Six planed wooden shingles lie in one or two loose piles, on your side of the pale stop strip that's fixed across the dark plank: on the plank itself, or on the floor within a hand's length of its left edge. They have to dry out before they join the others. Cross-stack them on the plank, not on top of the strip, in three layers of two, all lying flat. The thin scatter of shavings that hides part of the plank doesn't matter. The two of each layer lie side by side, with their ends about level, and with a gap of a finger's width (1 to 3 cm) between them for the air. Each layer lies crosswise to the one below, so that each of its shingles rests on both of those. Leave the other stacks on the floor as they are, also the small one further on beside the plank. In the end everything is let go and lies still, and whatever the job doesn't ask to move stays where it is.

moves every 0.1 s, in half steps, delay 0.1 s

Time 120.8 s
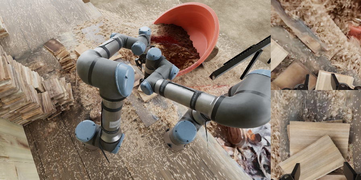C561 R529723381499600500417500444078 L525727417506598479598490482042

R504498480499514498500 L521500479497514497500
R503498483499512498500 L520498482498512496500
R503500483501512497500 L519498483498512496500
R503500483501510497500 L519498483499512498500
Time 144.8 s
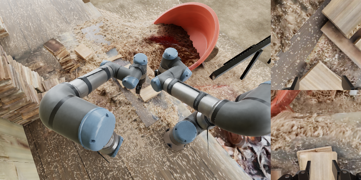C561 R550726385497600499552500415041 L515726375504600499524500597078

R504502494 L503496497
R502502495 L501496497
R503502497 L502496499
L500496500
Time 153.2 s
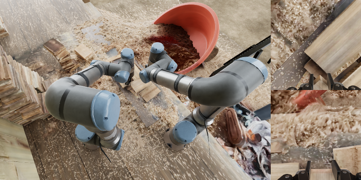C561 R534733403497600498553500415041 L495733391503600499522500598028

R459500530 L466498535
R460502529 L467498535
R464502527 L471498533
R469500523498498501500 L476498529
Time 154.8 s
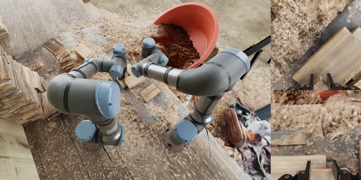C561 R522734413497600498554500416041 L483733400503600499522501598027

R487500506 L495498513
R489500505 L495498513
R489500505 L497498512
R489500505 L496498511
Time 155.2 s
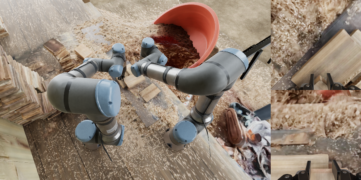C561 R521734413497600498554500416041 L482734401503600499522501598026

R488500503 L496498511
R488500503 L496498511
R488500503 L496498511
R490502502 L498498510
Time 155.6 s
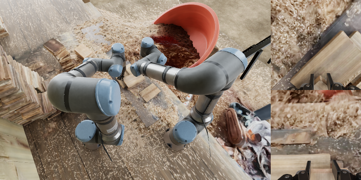C561 R521734414497600498554500416041 L482734401503600499522501598026

R492504501 L500500509
R494506501 L501502508
R494506501 L501502508
R494506501 L501502508
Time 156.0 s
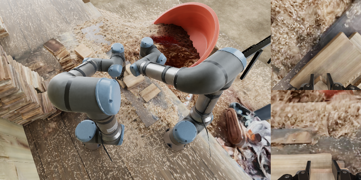C561 R520735414497600498554499416041 L481734402503600499522501598026

R496504500 L503500507
R496502500 L502500505
R495502498 L502498505
R497500497 L504498505
R497500497 L504498505
R497500497 L504498505
R497500497 L504498505
R495506498 L502502504501498497490
R493510499 L500508504
R493512499 L500508504
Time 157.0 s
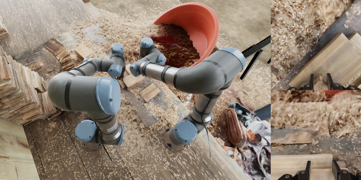C561 R520735415497600498554500416041 L481735402503600499521500598026

R493512499 L502510504
R495510498 L502506504502498499518
R495506498 L503504503502498499518
R495504498 L503502503502498499518
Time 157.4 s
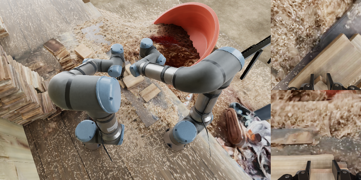C561 R520737415497600498554500416041 L481736402503600499521500598026

R495502498 L503500503502500499518
R497502497 L503500503500500500513
hold
hold
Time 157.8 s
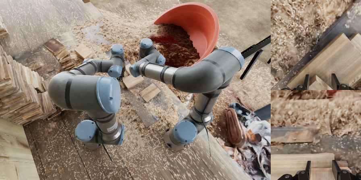C561 R519737414497600498554500416041 L481736402503600499521500598044

hold
L499498503
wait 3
R503496503 L500496500
R507494506 L500494500
R509470505500498500500 L502468499
R510444502 L505444498
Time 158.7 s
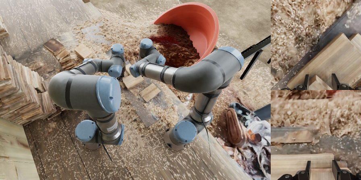C561 R519737414497600497554499416041 L481736402503600499520500598044

R515446495 L515448489502498499533
R520456486502496499500 L523458483501498497533
R526470480 L530474475501498497533
R530482475 L536484473499498498533
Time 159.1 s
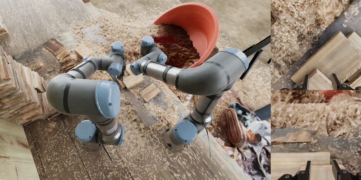C561 R521731413497600498555500417041 L483730401503600499520500598059

R533490472500496500500 L539492469499496498518
R533494472 L540496467
R535496471 L540498467
R531496473500496500500 L538500467
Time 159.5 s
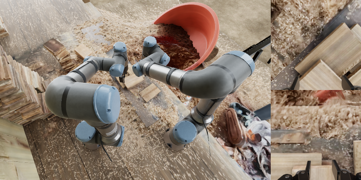C561 R525730410497600498556500417041 L487729398504600499518500598077

R531496473 L538500467499496498500
R532496474 L538500467
R534496474500496500500 L540500467
R534496474 L540500467499496498500
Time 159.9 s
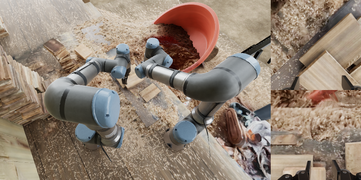C561 R529730407497600498557499418041 L492729394504600499517500599077

R533498472501496502500 L540500467
R533498472 L540500467501496497500
R533498472501496502500 L540500467
R531498473 L539500469
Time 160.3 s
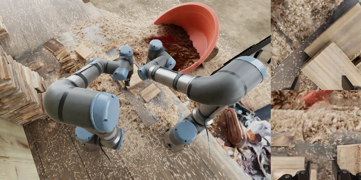C561 R533730403497600498559500419041 L496729390505600499516500599077

R531498473500496500500 L539500469500496500500
R531498473 L539500469
R531498473500496500500 L539500469500496500500
R533498472 L538500467
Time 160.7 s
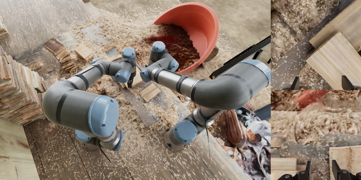C561 R537730400497600498560500420041 L501729387505600499514500599077

R535498471500496500500 L538502467499496498500
R535498471 L538500467
R533498472500496500500 L539500469
R530498475 L535500471501496497500
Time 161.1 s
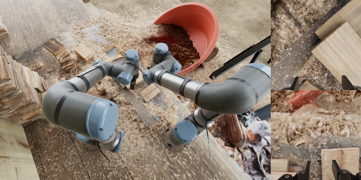C561 R541730396497600497561500421041 L506729383505600499513500599077

R527498477500496500500 L534500474
R525498478 L530502475
R524498480 L529502476
R522498481500496500500 L525502478
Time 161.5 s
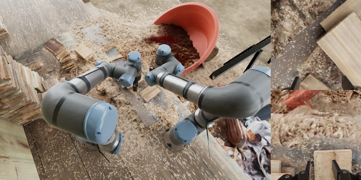C561 R544730394497600497562500422041 L510729380506600499512500599077

R521498484 L524500480500498500500
R519498485 L520500482
R518498485 L519500485
R516498486 L518500485499498498500
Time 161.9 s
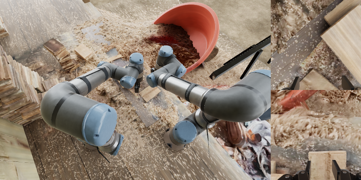C561 R546730392497600497563500422041 L512729378506600499511500599077

R515498489 L516500486
R513498490 L515500489
R511498491 L513500490
R509498491 L513500490
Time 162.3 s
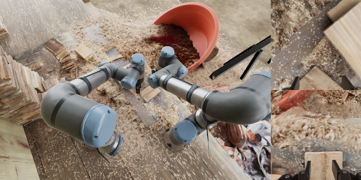C561 R548730390497600497563500422041 L514729377507600499510500599077

R509498491500498500500 L511500491
R508498494 L509500491
R508498494 L510500493500498500500
R506498495 L508500494
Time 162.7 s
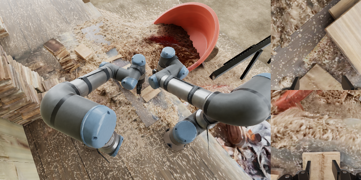C561 R549730389497600497563500423041 L515729376507600499510500599077

R506500495 L508500494
R506500495 L508500494
R506500495 L506500495
R506498495 L506500495
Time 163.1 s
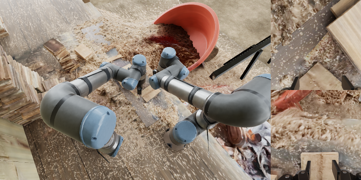C561 R549730389497600497564500423041 L516729375507600499509500600077

R506498495 L506500495
R506498495 L506500495
R506498495 L508500494
R506498495 L508502494
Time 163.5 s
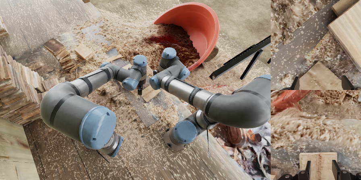C561 R550730388497600497564500423041 L517729374507600499509500600077

R505498498 L507502497
R504498498 L505502498
hold
hold
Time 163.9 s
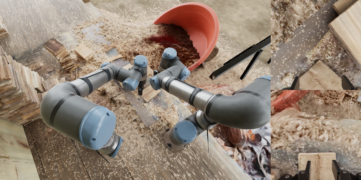C561 R551730388497600497564500423041 L517729374507600499509500600077

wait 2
R510502507 L499504503
R517506514 L497508503502502504500
R521518517 L497518503
R520526520502502499500 L496528502501502506500
R516530517 L498532501
R512536512 L497540499
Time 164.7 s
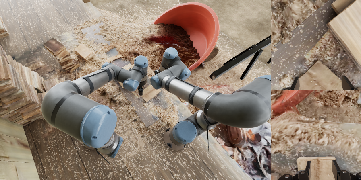C561 R553732390497600498563500423041 L518731375505600500510500599077

R510542508 L497544499
R507546506 L497546499
R504548505 L497548499
R503550503 L497550499
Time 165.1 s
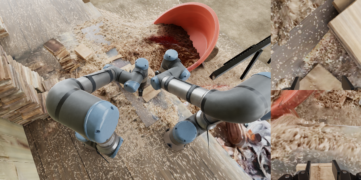C561 R554736390497600498563500422041 L517736375504600500510500599077

R502550504 L498552496
R501546502 L498546496
R501538502 L498538496
R501532502 L498530496
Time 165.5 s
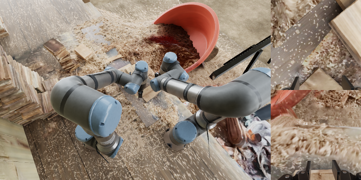C561 R554742391497600498563500422041 L517742375504600500510500599077

R497522497 L499522498500502500490
R492514493 L497514499500502500490
R490508492 L497508499500502500484
R490504492 L497504499498502501484
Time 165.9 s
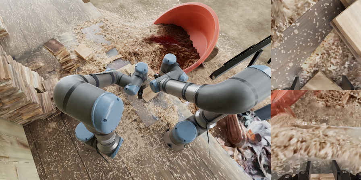C561 R554744390498600498563500422041 L517744375504600500511500599069

R491502495 L497502499498500501487
R495500498 L499502498498500501488
L499500498500500500488
L499500498500500500488
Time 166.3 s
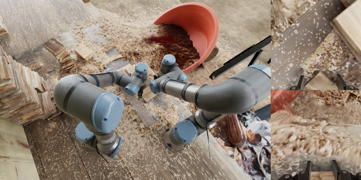C561 R553745390498600498563500422041 L517744375504600499511500599056

L497500499500500500487
L497500499500500500488
L497500499500500500487
L499500498500500500488
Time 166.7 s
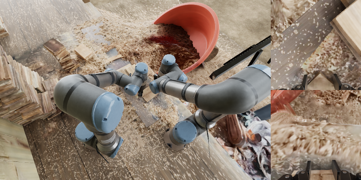C561 R553745390498600498563500422041 L517744375504600500511500599045

L499498498500500500487
L500498500500500500488
L500496500500500500460
L500498500500500500461
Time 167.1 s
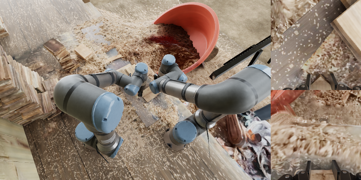C561 R553745390498600498563500422041 L517744374503600500511500599038

L500498500500500500461
L500498500500500500462
hold
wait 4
R497496499 L503492501
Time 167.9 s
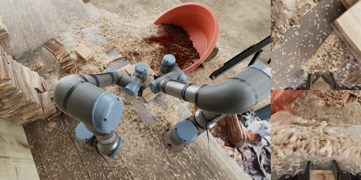C561 R553745390498600498563500422041 L517744374503600499511500599035

R497490499 L503488501
R497472499 L503468501
R497452499 L503450503502500499467
R497438499 L503434503502500499468
R497428499 L503424503502500499468
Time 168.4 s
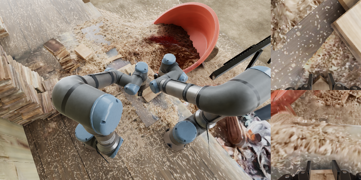C561 R553741390498600498563500422041 L517741374503600499511501599032

R497428499 L503424503
R497430499 L503426503
R497448499 L503444503
R497466499 L503462503
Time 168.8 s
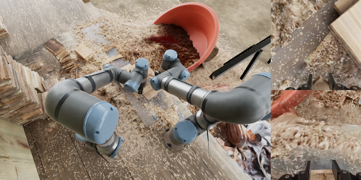C561 R553733390498600498563500422041 L517732374503600499511500599032

R497480499 L503476503
R497490499 L503486503
R497494499 L503492503
R497496499 L503494503
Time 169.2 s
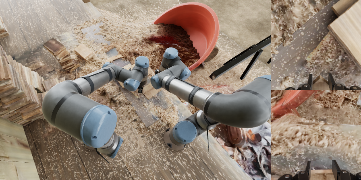C561 R553731390498600498563500422041 L517730374503600499511500599032

L503494503
L503494503
R490498507498502501500 L494494511
R481500515 L487496519
R473500523 L477496528
R469500527 L474496534501502497490
R465500529 L471496537
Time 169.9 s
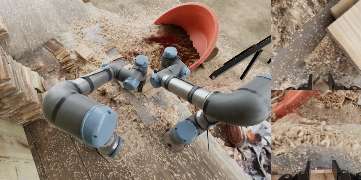C561 R552730392498600498562500422041 L515730376503600499511500599031

R464500532501502502500 L469496538
R462500533 L469496538501502497470
R463500530 L469498538499502498470
R463500530 L469498538499502498471
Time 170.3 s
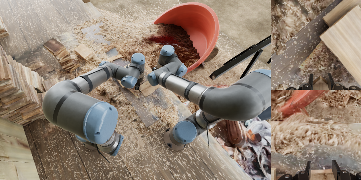C561 R548730395498600498562500421041 L511730380503600500512500599029

R463500530498502501500 L469498538
R464500532 L469498538501502497490
R464500532 L469496538
R464500532498502501500 L469496538501504497490
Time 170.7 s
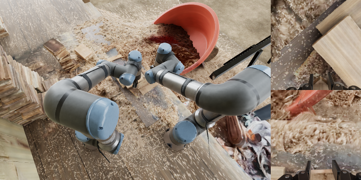C561 R544730399498600498561500421041 L506730384504600499513500599029

R462500533 L470496540
R462500533 L470498540
R466500526498502501500 L474498534
R468500526 L474498534
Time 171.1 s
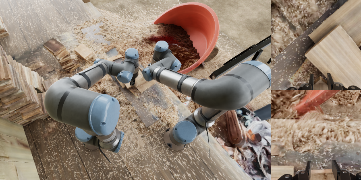C561 R540730403498600498560500420041 L502730389504600499514500599028

R466500526 L474498534
R464500527500502500500 L472498535499502498490
R463500530 L471498537
R463500530501502502500 L471498537
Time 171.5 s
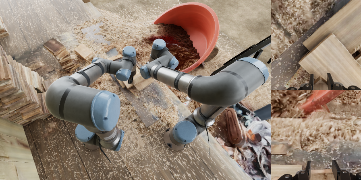C561 R536730407498600498559500420041 L499730392504600499515500599028

R461500531 L471498537501504497490
R461500531499502503500 L469498538
R463500530 L471498537
R463500530 L471498537
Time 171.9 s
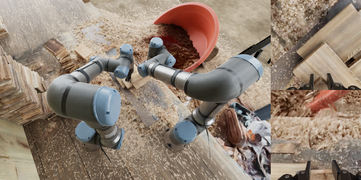C561 R532730411498600499559500419041 L495730397504600499516500599027

R463502530498502501500 L471498537
R463502530 L471498537501502497490
R461502531 L469498538
R461502531498502501500 L469498538
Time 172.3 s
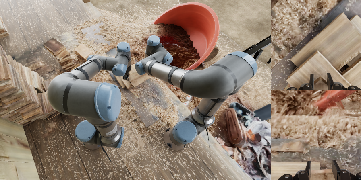C561 R529730414497600498558500419041 L491730401504600499516500599027

R461502531 L469498538499504498490
R461502531 L469498538
R461502531500502500500 L471498537
R461502531 L469500538
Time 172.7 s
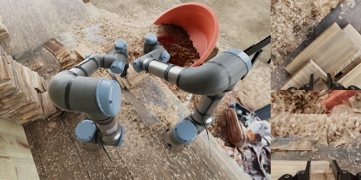C561 R525730418498600498557500418041 L486730405505600499518500598027

R461502531 L469500538
R461500531500502500500 L469500538501502497490
R461500531 L469500538
R461502531498502501500 L469500538
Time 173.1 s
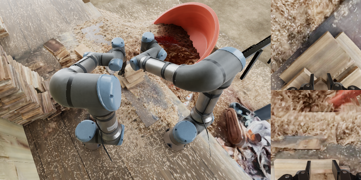C561 R521731422498600499557500418041 L483730409505600499518501598026

R461502531 L469500538501504497490
R461502531 L469500538
R463502530498502501500 L473500537
R462502528 L473500537
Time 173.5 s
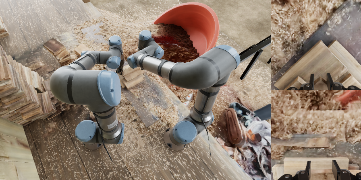C561 R517731426498600498556500417041 L478730414505600499519500598026

R464504527 L474502534
R466504526499502503500 L474502534499502498490
R467504524 L475502531
R469504523 L478502530
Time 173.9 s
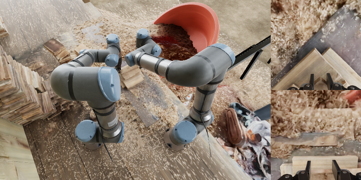C561 R514731429498600498555500416041 L475731417505600499520500598026

R470504520 L479502527
R473504519 L482502523501502497490
R474504516500502500500 L484502523
R476504515 L487502519
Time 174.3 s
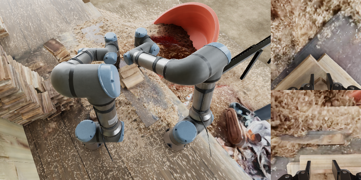C561 R510731432497600498554500416041 L472731420506600498521500598026

R477502513 L489500518
R481502511 L490500518
R483502510 L492500517
R483502510 L493500514
